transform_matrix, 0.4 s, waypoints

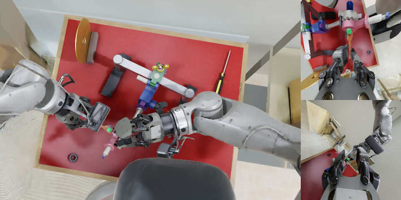R 241 115 239, -41 91 11, 66 21 73, 35. L 279 199 173, -17 -55 -82, -94 34 -3, 7. Camera 179 26 1255, 16 2 -99, 13 -99 0
right matrix: -0.637 0.655 -0.406 0.241 -0.367 0.206 0.907 0.115 0.678 0.727 0.110 0.239; gripper: 0.035
left matrix: -0.290 -0.941 -0.172 0.279 -0.768 0.336 -0.545 0.199 0.571 -0.026 -0.820 0.173; gripper: 0.007

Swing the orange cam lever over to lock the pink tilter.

right matrix: -0.757 0.627 -0.184 0.217 -0.077 0.194 0.978 0.109 0.649 0.754 -0.099 0.215; gripper: 0.036
left matrix: -0.290 -0.941 -0.172 0.280 -0.768 0.336 -0.545 0.199 0.571 -0.026 -0.820 0.173; gripper: 0.000
